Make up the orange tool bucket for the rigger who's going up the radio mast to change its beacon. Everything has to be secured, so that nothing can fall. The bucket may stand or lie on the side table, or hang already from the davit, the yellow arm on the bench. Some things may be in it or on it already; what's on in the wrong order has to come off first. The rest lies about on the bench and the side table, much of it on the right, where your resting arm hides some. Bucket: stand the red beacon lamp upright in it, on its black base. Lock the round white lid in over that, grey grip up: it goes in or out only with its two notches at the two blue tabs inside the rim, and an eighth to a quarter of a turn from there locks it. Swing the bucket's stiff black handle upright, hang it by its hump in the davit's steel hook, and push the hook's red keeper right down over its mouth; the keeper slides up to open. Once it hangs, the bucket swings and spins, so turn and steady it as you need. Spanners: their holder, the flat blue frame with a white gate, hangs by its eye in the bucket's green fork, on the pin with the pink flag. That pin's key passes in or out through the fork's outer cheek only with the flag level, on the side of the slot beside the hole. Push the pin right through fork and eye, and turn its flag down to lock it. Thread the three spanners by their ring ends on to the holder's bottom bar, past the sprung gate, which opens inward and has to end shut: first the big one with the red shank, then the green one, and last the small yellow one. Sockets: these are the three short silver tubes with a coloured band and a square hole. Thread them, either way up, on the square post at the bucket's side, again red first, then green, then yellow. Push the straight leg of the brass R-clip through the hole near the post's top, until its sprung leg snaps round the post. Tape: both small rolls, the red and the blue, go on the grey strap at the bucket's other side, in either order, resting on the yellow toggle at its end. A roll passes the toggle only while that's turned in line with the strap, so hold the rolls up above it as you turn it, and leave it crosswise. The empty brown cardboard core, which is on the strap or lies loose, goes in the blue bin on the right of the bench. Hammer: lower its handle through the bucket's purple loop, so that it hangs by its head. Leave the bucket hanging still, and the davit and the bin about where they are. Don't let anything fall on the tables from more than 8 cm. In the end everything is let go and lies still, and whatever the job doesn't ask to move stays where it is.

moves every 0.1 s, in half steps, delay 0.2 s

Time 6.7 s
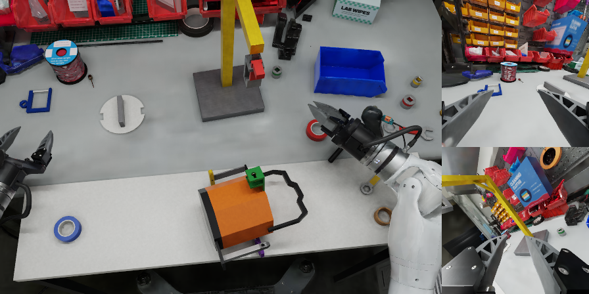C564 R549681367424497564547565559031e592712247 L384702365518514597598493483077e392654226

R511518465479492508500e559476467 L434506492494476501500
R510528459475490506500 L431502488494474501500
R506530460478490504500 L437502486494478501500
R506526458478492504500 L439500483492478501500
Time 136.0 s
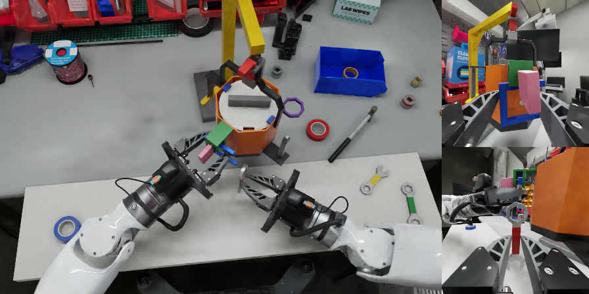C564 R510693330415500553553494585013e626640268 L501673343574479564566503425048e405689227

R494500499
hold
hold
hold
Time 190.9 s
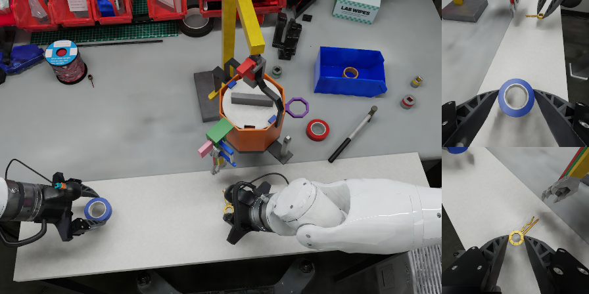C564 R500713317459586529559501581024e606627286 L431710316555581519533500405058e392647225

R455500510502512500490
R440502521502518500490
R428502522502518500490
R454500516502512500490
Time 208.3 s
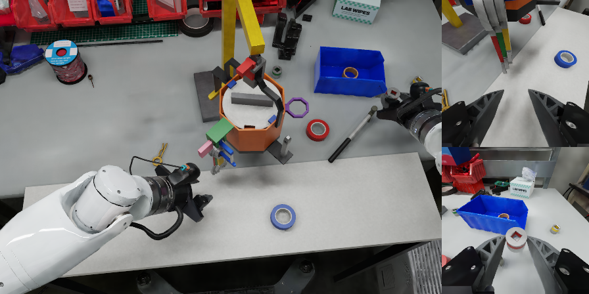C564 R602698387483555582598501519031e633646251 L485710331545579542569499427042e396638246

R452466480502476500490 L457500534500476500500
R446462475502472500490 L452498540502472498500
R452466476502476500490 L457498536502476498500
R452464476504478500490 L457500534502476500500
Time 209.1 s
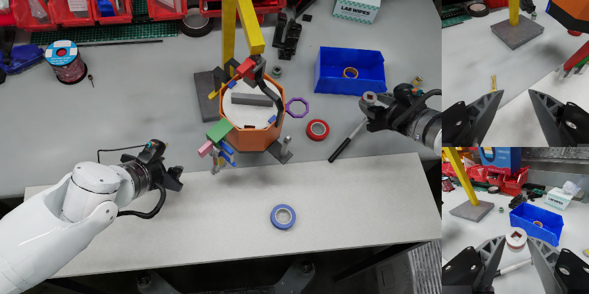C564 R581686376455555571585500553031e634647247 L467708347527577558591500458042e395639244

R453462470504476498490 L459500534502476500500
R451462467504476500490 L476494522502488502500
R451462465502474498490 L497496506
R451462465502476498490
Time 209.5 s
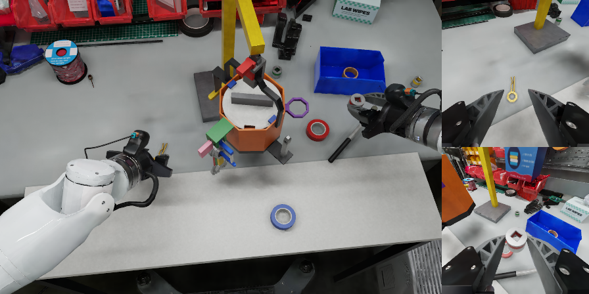C564 R572680370445555563575499566031e634646247 L460709352519577561595501470042e395638244

R451460465502476498490
R449462461502474496490
R451462463504476498490
R453462462504476498490
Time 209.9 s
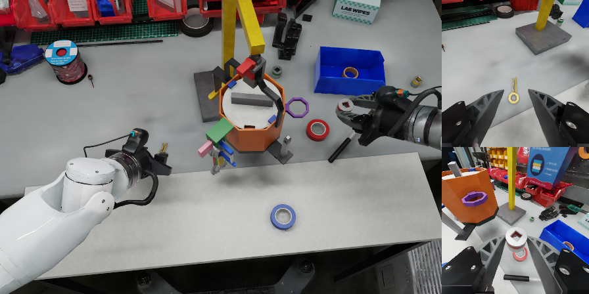C564 R561674362435556552561497579031e633645249 L460708352519577561595501470042e396638245

R451462459504474496490
R453460462504474496490
R453462462502474496490e494498522
R451462461502476496490e492498525
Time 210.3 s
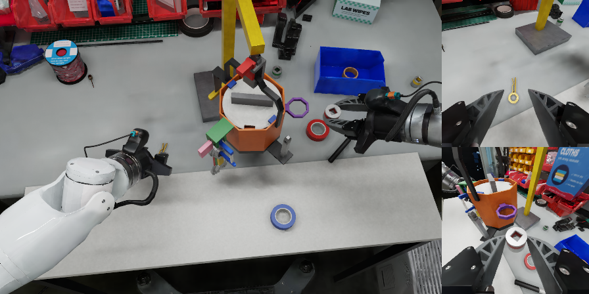C564 R551667353428556540545495589031e633643252 L460708352519577561595501470042e396638245

R449466461502476498490
R451470461504476496490
R455472468504478496490
R460474472502480498490
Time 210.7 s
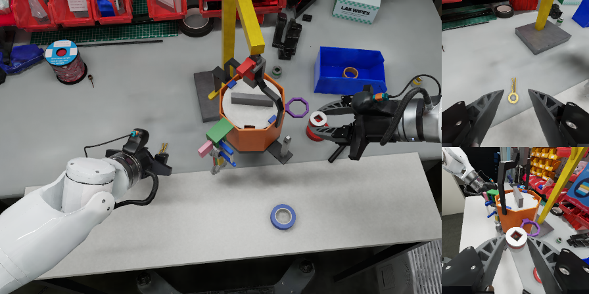C564 R542661345423558527529493596031e631641256 L460708352519577561595501470042e396638245

R470480479502484498490
R485488491502494498490
R486500499502498500490
R482508498
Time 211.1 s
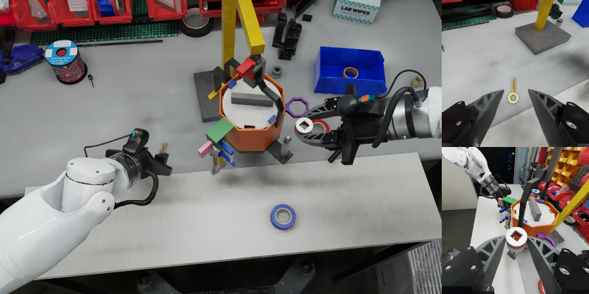C564 R535657340421559520518492598031e629639260 L460708352519577561595501470042e396638245

R480512496500496500490
R484512497
R486510499
R488510499
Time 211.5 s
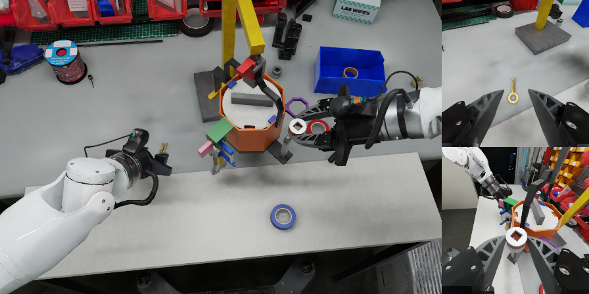C564 R532659340421558519517491598031e629639261 L460708352519577561595501470042e396638245

R486510497500498498490
R486510497
R492506499
R498502500
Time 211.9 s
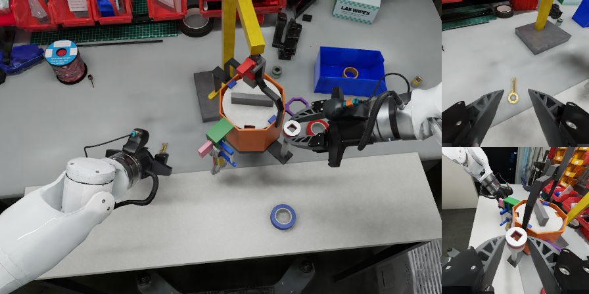C564 R530660340421559519516491598031e628639262 L460708352519577561595501470042e396638245

R498500500
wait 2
R500506500498498500490 L496524502
R502514500496498498490 L494550503
R504522502 L492564499
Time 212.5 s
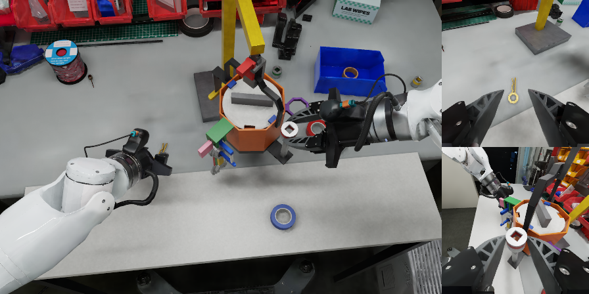C564 R529661340421559518515491598031e628639262 L460709352519576562595501470042e396639245

R502524502 L496560498
R502526502 L498544498
R502528500 L498534498
R502528502 L500516500
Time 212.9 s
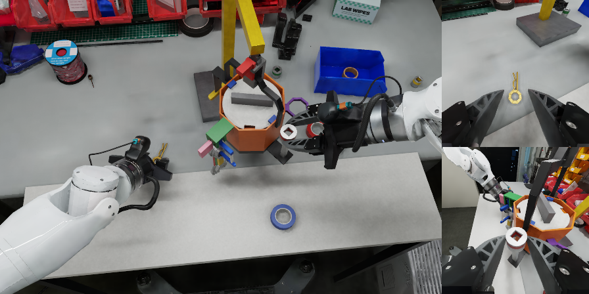C564 R529666340422560517515492599031e628639263 L459720353519577561595501470042e396640246

R502530502 L500508498
R504544502 L498506498
R504556502 L498506498
R504558502 L498506498
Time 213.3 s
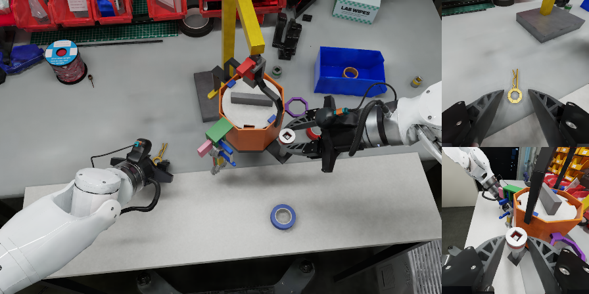C564 R530672341422560517515492599031e628641262 L459721353519576562595501470042e396641247

R504548502 L498506498
R504540500 L498506498
R502522500 L498506498
R502518500 L498506498
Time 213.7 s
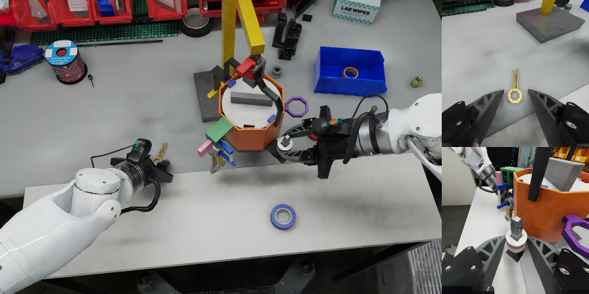C564 R530681342422560517515492599031e629643262 L459721353519576562595501470042e396641247

R500518500 L498506498
R502520500 L498504498
R502518500 L498504496
R502516502 L498504496
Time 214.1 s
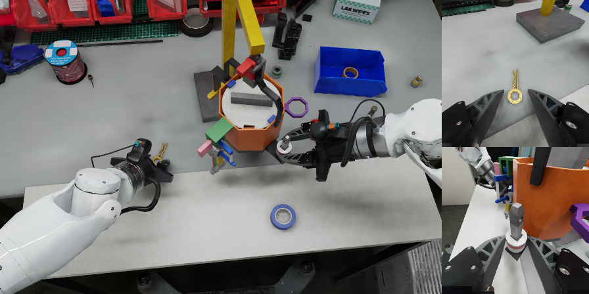C564 R530685342422560516515492599031e629643262 L459721353519576562595501470042e396641247

R502516502 L498504496
R502516502 L498504498
R502512502 L498504498
R502506500 L498504496
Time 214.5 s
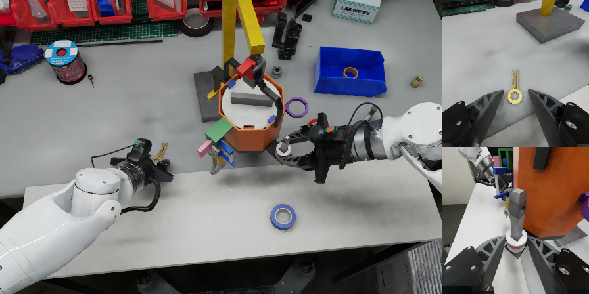C564 R531688342422560516515492599031e629644262 L459721353519576562595501470042e396641247

L498504496
L498504496
L498504496
L498504498
L498504498
L498504496
L498504496
L498504496
L498504496
L498504498
L498504496
L498504496
R500500500500498500514 L498504498
R500500500500498500511 L498504496
R500500502500500500508 L498504496
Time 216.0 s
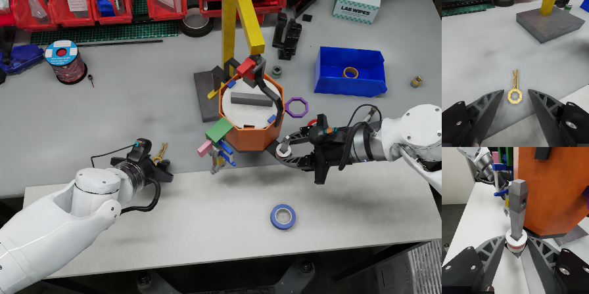C564 R531689342422560516514492599033e629644262 L459721353519576562595501470042e396641247

L498504498
L498504496
L498504496
R518486498 L498506496
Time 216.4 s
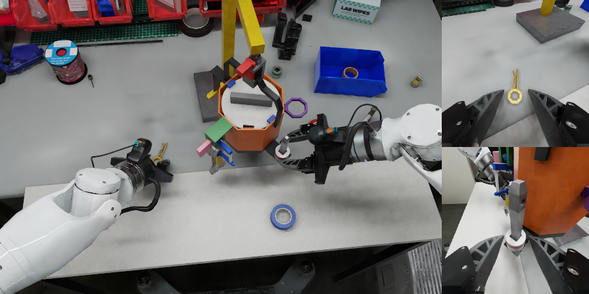C564 R531689342421560516514492599042e629644261 L459721353519576562595501470042e396641247

R535474493 L497510494
R554462505500506500500 L497510494
R561460512500508500500 L497512492498502500500
R547470514500506500500 L497512492
R525494538498512500500 L495512491
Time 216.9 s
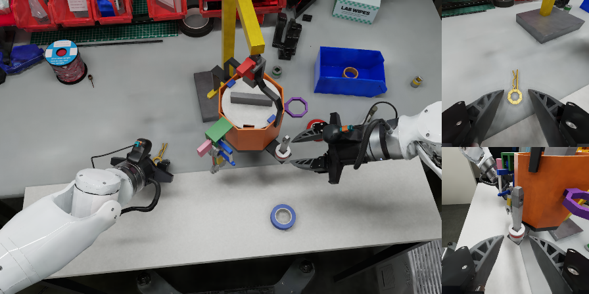C564 R540683342422560517516493598042e630644259 L459721353520576562595501469042e396641247

R513514559494520497500 L495512491
R510524563492522497500 L497512492
R504528563492522497500 L497512492
R500528566492522497500 L497512492
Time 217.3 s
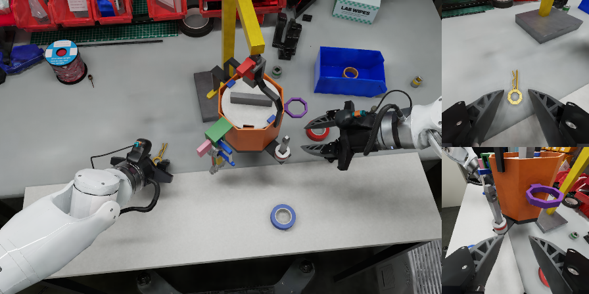C564 R544684352425562524528496596042e629643261 L459721353520575562595501468042e396641247

R496528564492520497500 L495512491
R498530564494520497500 L495512491
R500530564494522495500e478512538 L497512492
R500530564492522495500e476514540 L497512492
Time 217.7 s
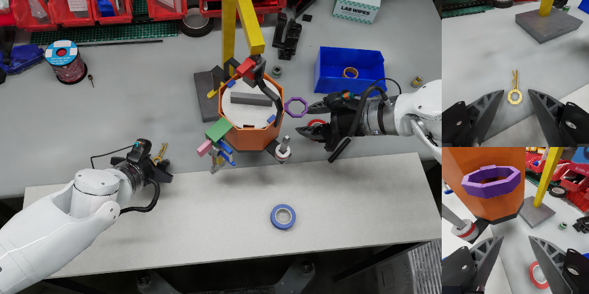C564 R543690366431564533542499591042e625643269 L459721353520575562595501468042e396641247

R494522566492522497500 L497512492
R496522568492524497500 L495512491
R496518562494522497500 L495512491
R496518562494522495500 L497512492
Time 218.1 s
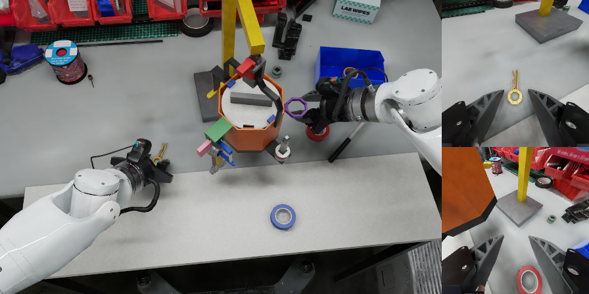C564 R543696381440569541559503581042e619645278 L459721353520575562595501468042e396641247

R496518568494524495500 L497512492
R495514558496520496500 L497512492
R495516558494522495500 L495512491
R492518566494528495500 L495512491
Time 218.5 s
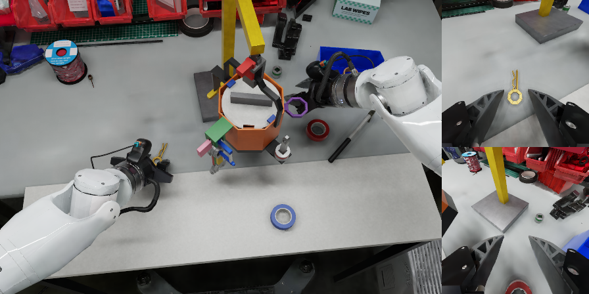C564 R542700392449572547570503572042e612645285 L459721353520575562595501468042e396641247

R489512553496522496500 L497512492
R492514547496520496500 L497512492
R496512550496522496500 L497512492
R492512543496518498500 L495512491
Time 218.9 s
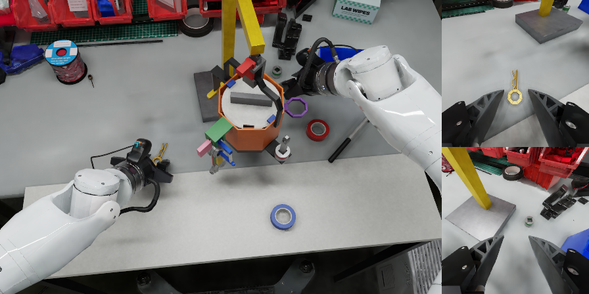C564 R541703404461576552582502558042e603647293 L459721353520575562595501468042e396641247

R495506530498512500500 L495512491
R498506524498512498500 L497512492
R498508522498512498500e473486514 L497512492
R492506519500510500500e473484512 L497512492
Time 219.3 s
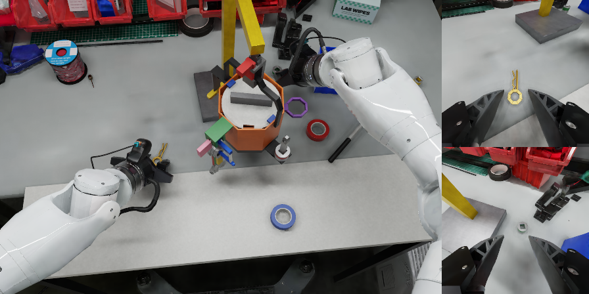C564 R540706411468577555588502548042e595647298 L459721353520575562595501468042e396641247

R506504521500508496500 L495512491
R503502516500508496500 L495512491
R499500514500508498500 L497512492
R497502514498506500500 L497512492
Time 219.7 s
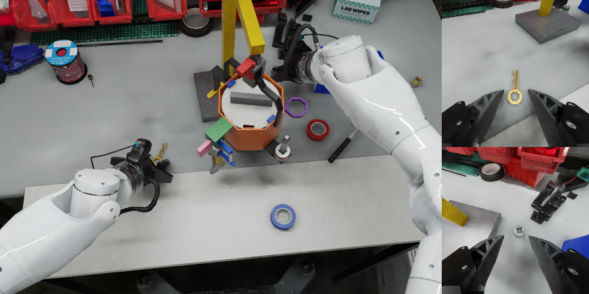C564 R540707414473578556590500543042e591646300 L459721353520575562595501468042e396641247

R499504514498506500500 L497512492
R499502510 L495512491
Re494486501 L495512491
Re498486500 L497512492
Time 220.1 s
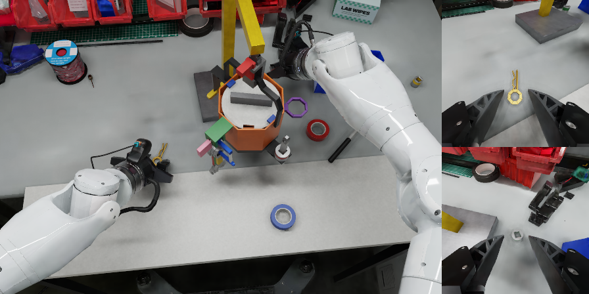C564 R539707417475579557592500539042e587646301 L459721353520575562595501468042e396641247

R506496503 L497512492
R502496502 L497512492
L495512491
L495512491
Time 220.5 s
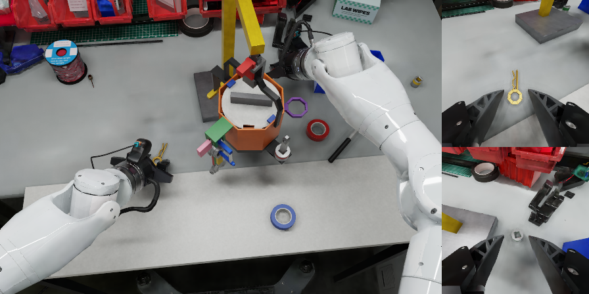C564 R539708417475579557592501539042e586645301 L459721353520575562595501468042e396641247

L497512492
L497512492
L497512492
L495512491
L495512491
L497512492
L497512492
R498512504 L497510492
R497522508 L497506492
R499536510 L497504492
R501538512 L499504492
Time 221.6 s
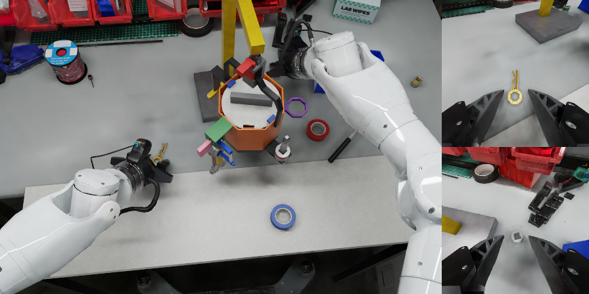C564 R539709418475578557592501540042e584646302 L459721353520576562595501469042e396641247

R501534510500498500500 L499502494
R501520506 L499502494
R504518504 L498502496
R500518504 L498502496
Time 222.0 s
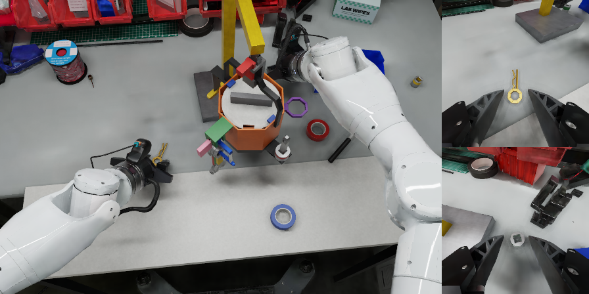C564 R539714420474578557591501541042e581648303 L459721353520576562595500469042e396641247

R498520502 L498502496
R500514500e488496503 L498502496
R500514500e488496503 L498502496
R506514505 L498502496
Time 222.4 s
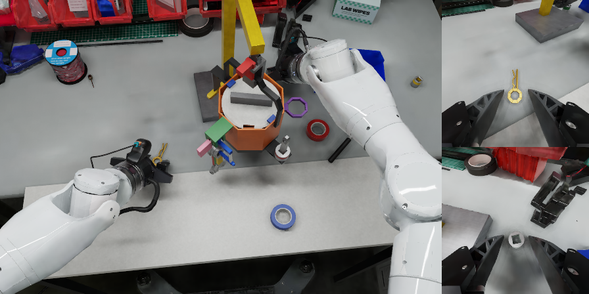C564 R538717420473578557591502540042e579649303 L459721353520576562595501469042e396641247

R502514504
R500512500
R502508500
R500504500
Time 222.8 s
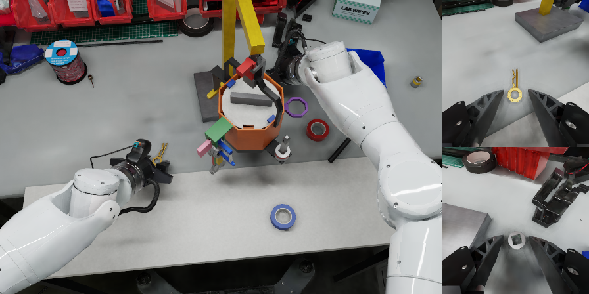C564 R538719421474578557591501541042e578649303 L459721352520576562595500469042e396641246

hold
hold
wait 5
R500500500500500500460 L500502500498500500460
R500500500500500500460 L500502500498500500460
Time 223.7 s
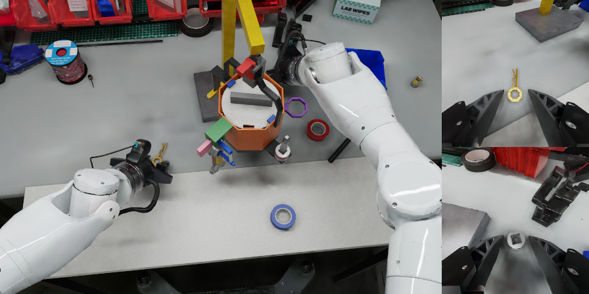C564 R538720421475578557591500540042e578650304 L459721352520576561595500469042e396641246

R500500500500500500473 L500502500500500500473
R500500500500500500474 L502502500500500500476
R500500500500500500474 L502502500500500500476
L500502500500500500476
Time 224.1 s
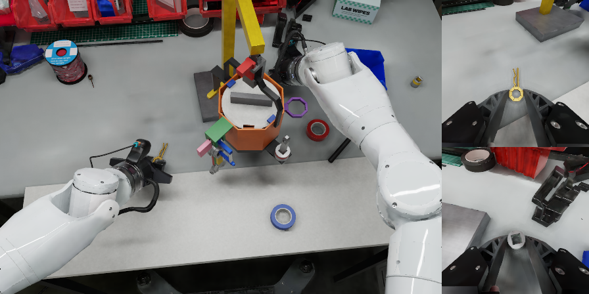C564 R538720421475578557591500540026e579649303 L459721352520577561595500469024e396640246

R502484496 L502478500
R503466490 L502454498
R508436481502498500490 L515418485504514498490
R511416469504496500490 L526392474506524497490
R512406455506494503490 L531390463508530497490
R511404443508492503490 L534394457508534497490
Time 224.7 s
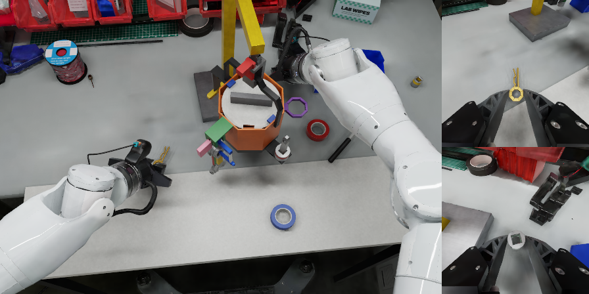C564 R541708416474578557591500541026e589643299 L463709344527579555590499456024e394640240

R512404437508492503490 L535398451506536497490
R510404435508494501490 L535396451508536497490
R508406434508496501490 L537398449508536497490
R508408432506496501490 L537400449506536497490
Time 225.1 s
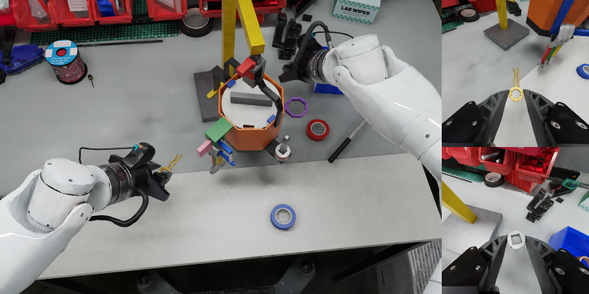C564 R545690403472575560590499544026e604636290 L471692330543579545574498433024e393639233

R508410430506498501490e547462446 L535402447506536499490
R506410428506498501490e543460444 L535394451508536499490
R506428434506498499490 L522422480512522501490
R503442442 L506466505510506501490
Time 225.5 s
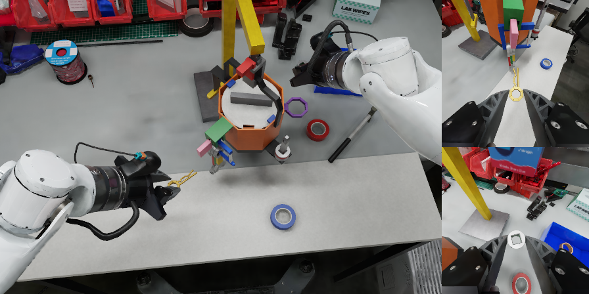C564 R546673389471573561589498545026e614630280 L478676318554578533556496417024e393637231

R499452442504500498490 L501488506
R495452441 L504490504
R492458437e518474459 L504490504
R494458437504498496490e516472459 L504488504e503484494
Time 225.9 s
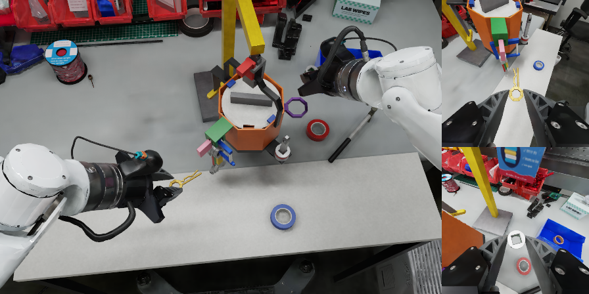C564 R546665376471573563589497545026e619627272 L478675318554578533555498417024e394634231

R496464437503500494490 L502488504e503482494
R490468435 L501478508508502503490
R488470435 L503482508506502501490
R484480434502500496490 L503488506
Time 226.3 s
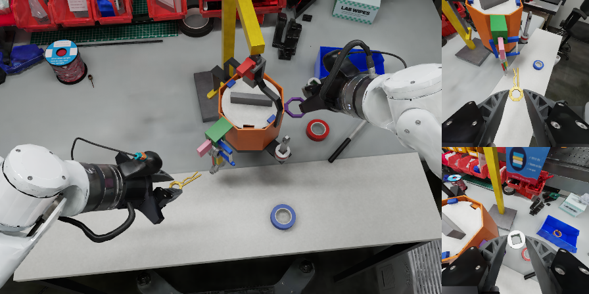C564 R544659364472573563589496544026e622623266 L478675318554578533555497417024e394633230

R478488434 L504488504
R476490434500498496490 L504490504
R471490439e498472480 L504490504
R468492451502498496490e493468483 L504490504e503484494
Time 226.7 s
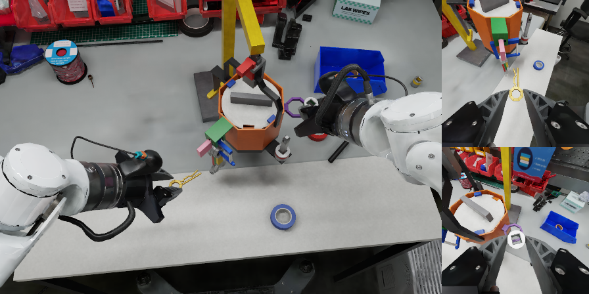C564 R540657350474574562589494545026e623621262 L478675318554578533555497417024e394632230

R474494459 L504488504e505480492
R479494468 L501480508508500501490
R486496479 L503482508506502501490
R489506493 L504488504
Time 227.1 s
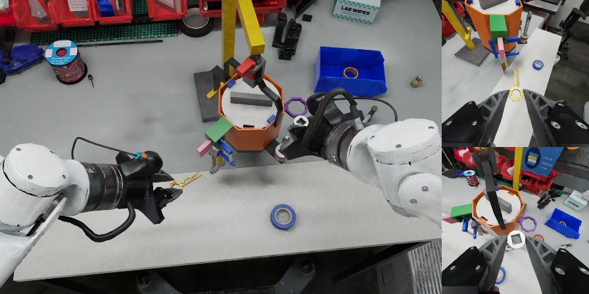C564 R534656341474574562589493545026e622616259 L478674318554577533555497417024e394631230

R488512501 L502490504
R488516501 L502490504
R490516501 L504490504e505478490
R492516501 L504490504e507474489
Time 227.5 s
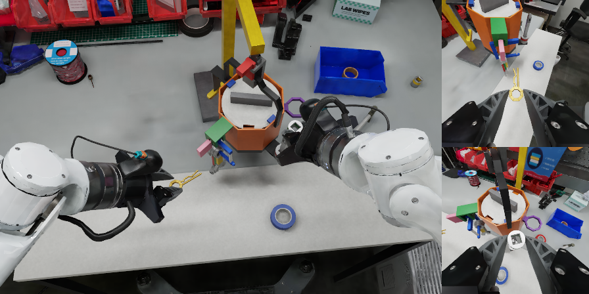C564 R532658341475573563589492545026e621615260 L478675317554578532555496416024e395629229

R492514501e494488499 L499482508508500503490
R492514501e492486497 L501484508508500501490
R496508502 L504488504
L504488504e507482495
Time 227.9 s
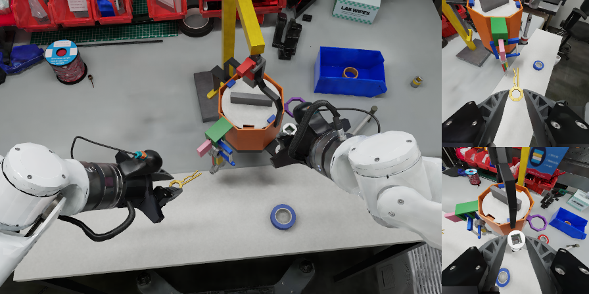C564 R530660341474574563589493545026e620614260 L478675318554578533555497417024e395627228

L504490504e507480495
L499486508506502503490
L503486506
L501488506
